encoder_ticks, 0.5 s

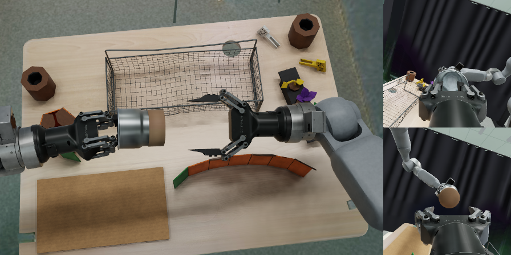R joints -57 65 4 77 29 33 -71, 391 19 252, 4 99 14, 95 -8 29, 90. L joints 60 -32 2 -89 -60 2 65, 389 108 280, 11 -99 -8, -93 -13 35, 37. Camera 100 46 1077, 33 -4 -94, -11 -99 0
1400,2785,2090,2927,2375,2422,1244,90,2731,1684,2066,1037,1364,2067,2789,37

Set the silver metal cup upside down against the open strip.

1400,2785,2089,2927,2375,2422,1245,90,2676,1641,2093,1101,1383,2089,2845,56
